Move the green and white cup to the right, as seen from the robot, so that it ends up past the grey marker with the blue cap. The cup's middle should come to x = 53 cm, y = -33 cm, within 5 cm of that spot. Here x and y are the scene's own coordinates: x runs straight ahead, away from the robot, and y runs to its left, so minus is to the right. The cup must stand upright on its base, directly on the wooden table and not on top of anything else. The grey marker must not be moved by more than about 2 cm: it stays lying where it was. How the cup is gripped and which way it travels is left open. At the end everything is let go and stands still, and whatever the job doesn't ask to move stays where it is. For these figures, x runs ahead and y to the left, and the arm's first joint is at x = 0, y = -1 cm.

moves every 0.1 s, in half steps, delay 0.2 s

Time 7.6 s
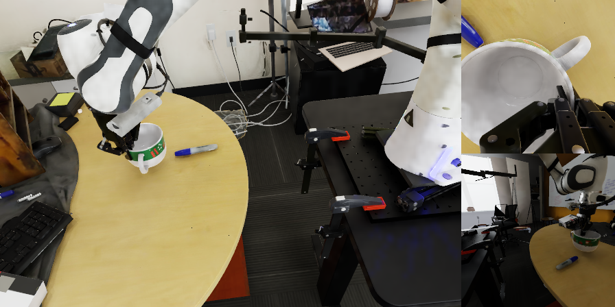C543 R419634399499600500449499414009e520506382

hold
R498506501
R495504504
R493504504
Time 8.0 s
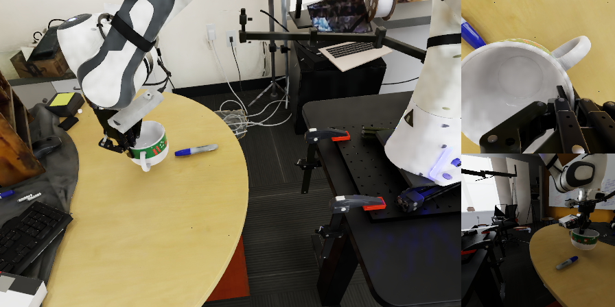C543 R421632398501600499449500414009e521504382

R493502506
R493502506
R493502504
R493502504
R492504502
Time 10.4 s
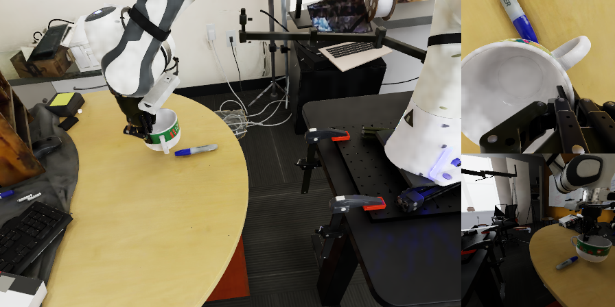C543 R432634416502600502470502405009e524500389

R602500567497454505491
R580514542497468505491
R558524523498480507491
R537528504498488507491
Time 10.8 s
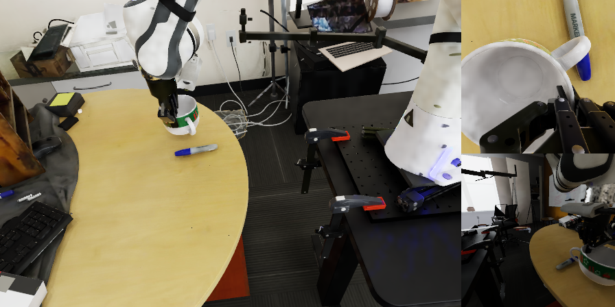C543 R447636432503600501492501400009e529495398

R519528493498492507491
R507524490500494506491
R499522490500494506491
R498516492500494506491
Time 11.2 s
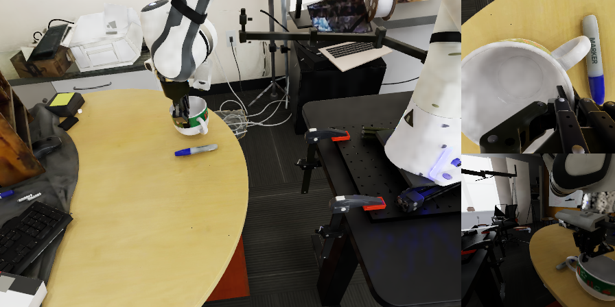C543 R453641435503600500497500400009e530495401

R498510494500496506491
R496508495500496506491
R496508495498496507491
R498508494498496507491
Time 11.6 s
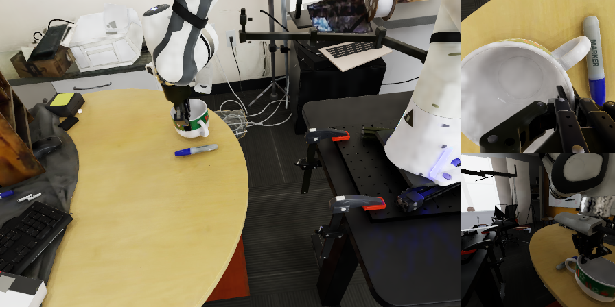C543 R453642435503600500498501400009e530496402

R498508494498496507491
R498508494498496507491
R500506494
R503506495
R505506495
R505506495
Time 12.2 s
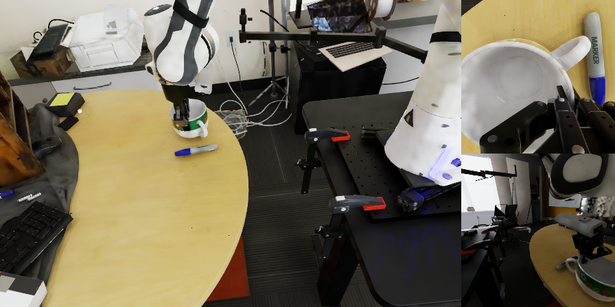C543 R452643435501600500499500400009e530496402

R505506495
R505506495
R505506495
R505506495
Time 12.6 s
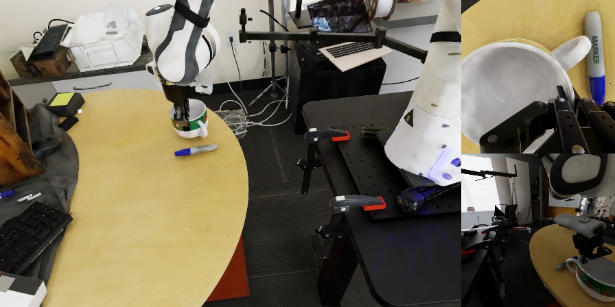C543 R452643434500600500499500400009e530496403

R505506495500500500540
R505506495500500500540
R505506495500500500540
R503502497500500500540
R502484501500500500540
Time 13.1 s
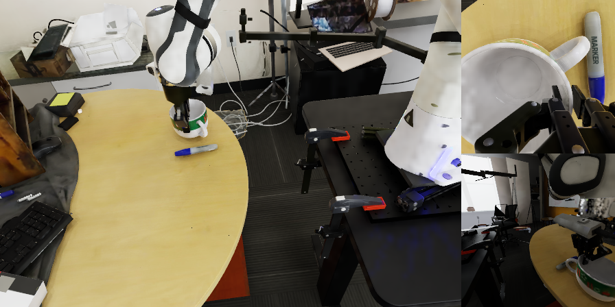C543 R453643434500600500500500400024e530496403

R501466504500500500540
R501436504500500500540
R502406501499500498532
R508384498499500496523
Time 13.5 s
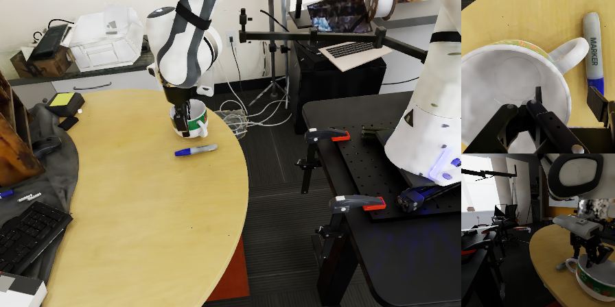C543 R452643434499600500500500400061e531496403

R515372496499500496514
R519384493
R523402492
R524430491498502494500
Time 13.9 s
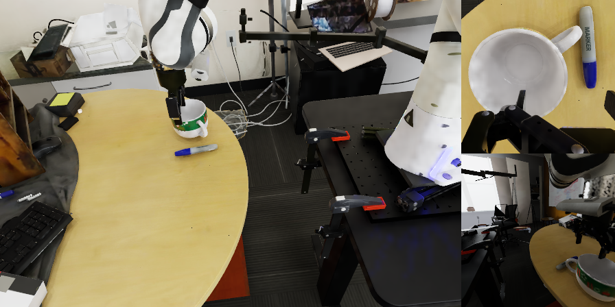C543 R450630435498600500500500400089e535489401

R523452492498502494500
R521470492498502494500
R519480493498502494500
R517484493498502494500
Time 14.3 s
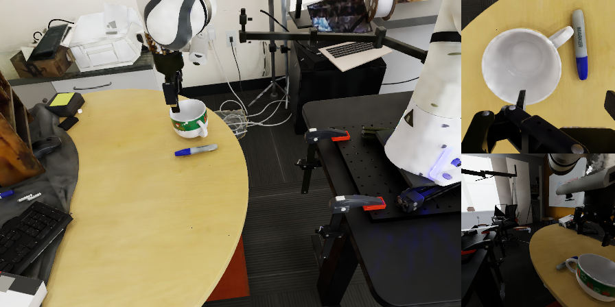C543 R451621435498600500500500400089e539484399

R515484494
R515482494
R513482494
R511482495
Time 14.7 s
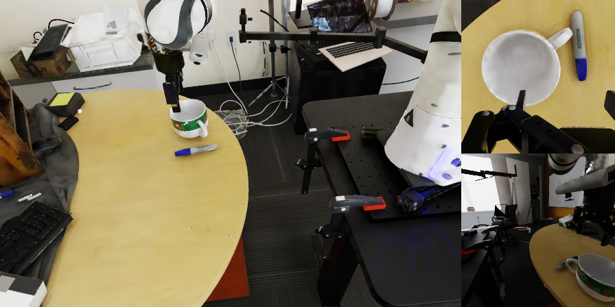C543 R451621435498600500500500400089e539483399

R508486498
R506494498
hold
hold
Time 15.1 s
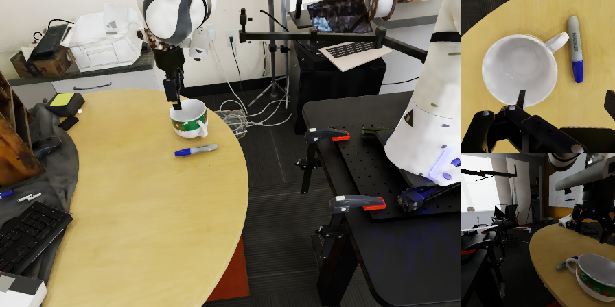C543 R453618434500600499500499400089e541482399

hold
hold
R496502501
R496502499
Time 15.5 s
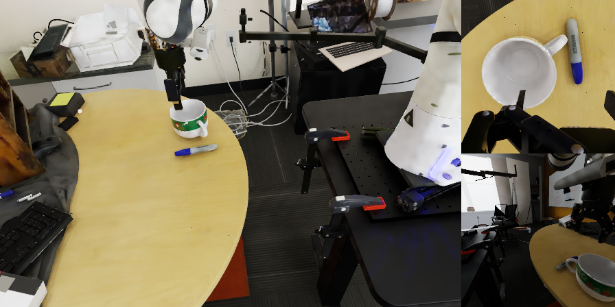C543 R453618434500600499499499400089e541482399

R496502501
R496502501
R496502501
R496502501
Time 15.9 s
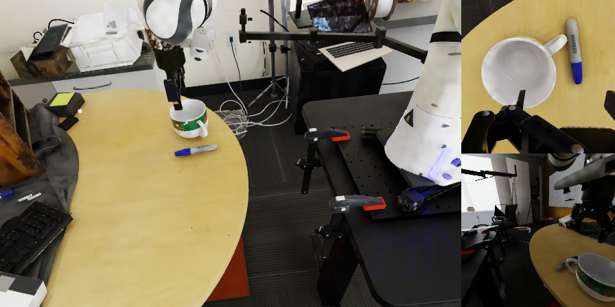C543 R453618434500600500499500400089e541482398

hold
R496502501
R496502501
R496502501
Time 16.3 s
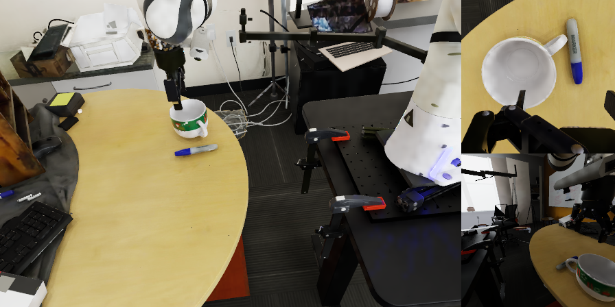C543 R453618434500600500499500400089e541482398

R496502501
R496502501
R496502501
R496502501
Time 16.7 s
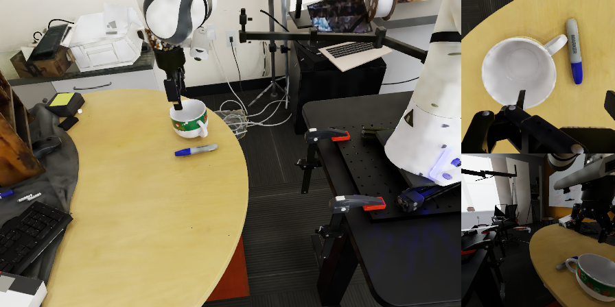C543 R453618434500600500499500400089e541482398

R496502501
hold
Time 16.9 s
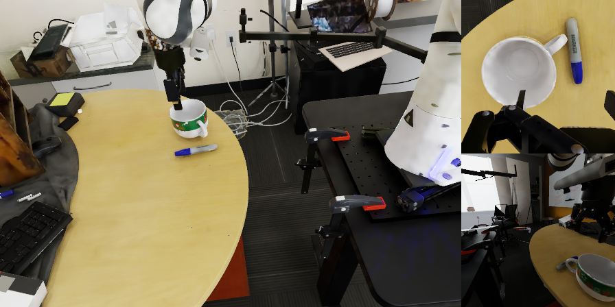C543 R453618434500600500499500400089e541482398

done
